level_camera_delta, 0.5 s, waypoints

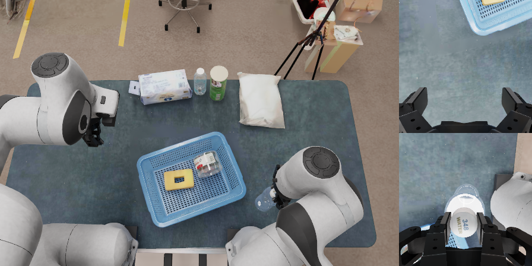R 245 863 122, 0 100 -4, 0 -4 -100, 29. L -277 797 303, 0 100 -2, -5 -2 -100, 85. Camera 1120, 1 94 34, 100 -2 0

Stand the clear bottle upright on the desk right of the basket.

R503504501500501500471
